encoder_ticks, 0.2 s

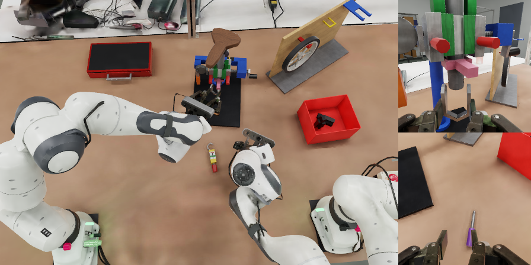R joints -15 -73 97 -151 54 133 65, 272 -211 120, 55 -28 -78, -49 -87 -4, 38. L joints -37 27 -22 -118 149 129 -152, 477 -68 224, 82 -55 -15, -56 -83 0, 39. Camera -164 24 1267, 41 -2 -91, -6 -100 -1
1875,1220,3153,330,2660,3561,2783,38,1626,2360,1794,700,3748,3510,316,39

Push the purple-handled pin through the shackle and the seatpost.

1856,1188,3199,371,2645,3522,2860,38,1626,2355,1794,699,3743,3514,320,0
